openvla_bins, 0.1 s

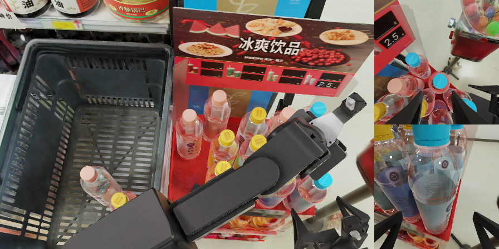R 271 175 752, -24 -70 67, 97 -22 11, 99. L 240 27 650, 53 -6 85, 60 73 -33, 40. Camera 870, 0 -40 -92

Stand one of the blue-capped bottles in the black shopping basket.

128 128 128 128 128 128 252 129 128 130 128 129 129 102
